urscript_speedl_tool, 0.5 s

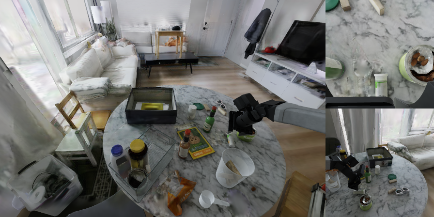R 390 513 457, 12 84 53, 97 1 -23, 53. Camera 589, 2 62 79, 100 -3 0

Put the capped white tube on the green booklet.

speedl(in_tool([-0.029, 0.002, 0.073, 0.01, -0.01, 0.01]), a=5)
rq_move(67)
